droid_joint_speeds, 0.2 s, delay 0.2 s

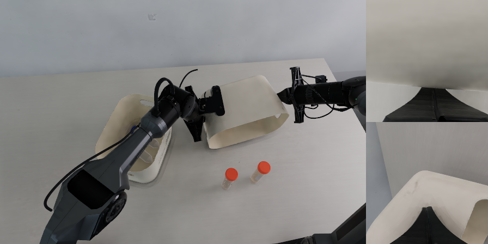R joints -29 111 -73 58 53 17, 441 -375 144, 56 44 -70, -78 1 -62, 0. L joints -45 141 -131 -1 57 50, 423 -121 116, 30 -34 -89, -95 1 -32, 0. Camera 46 -1 733, 51 -9 -85, -18 -98 0

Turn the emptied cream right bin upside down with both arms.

[0.08, 0.38, -0.36, 0.62, 0.05, -0.73, 1.00, -0.08, 0.07, -0.02, 0.95, -0.32, -0.65, 1.00]
